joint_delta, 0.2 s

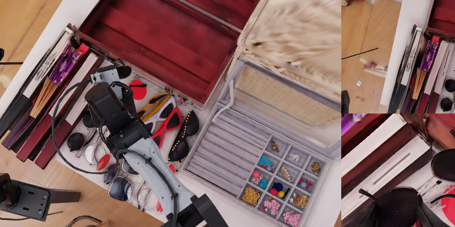R joints 51 121 87 -15 5 17, 315 154 75, 43 50 -75, 64 -75 -14, 38. L joints 12 76 99 -83 7 11, 272 372 317, 51 5 -86, 10 -100 0, 98. Camera 139 -82 1093, 18 7 -98, 35 -94 0

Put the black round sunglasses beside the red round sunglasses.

R509518521508509501496
